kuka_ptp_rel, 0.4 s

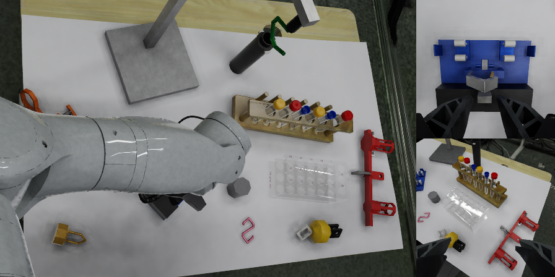R joints -156 -53 154 -96 26 6 69, 169 -523 242, 59 33 -74, 49 -87 0, 79. L joints 29 -82 19 -83 -122 48 55, 280 -55 45, 0 0 -100, -76 -65 0, 28. Camera 149 203 924, 22 -38 -90, -10 -93 37

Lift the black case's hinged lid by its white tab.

L: PTP_REL {A1 -0.14, A2 -0.53, A3 0.03, A4 0.45, A5 -0.85, A6 0.23, A7 0.51}
L: GRIP(6.1)
